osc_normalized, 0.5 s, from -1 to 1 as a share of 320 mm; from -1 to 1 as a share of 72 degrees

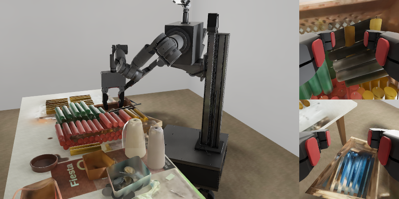R 707 -426 76, 75 -3 -66, -4 -100 0, 106. L 575 115 87, 10 -10 -99, -80 -60 -2, 90. Base. Head 44 48. Camera -381 1855 863, 33 -88 -34, -93 -36 0

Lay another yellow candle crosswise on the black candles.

[0.000, 0.000, 0.000, 0.000, 0.000, 0.000, -1.00, 0.000, 0.002, 0.079, -0.002, 0.002, 0.001, -1.00, 0.000, 0.000, 0.000, 0.000, 0.000]
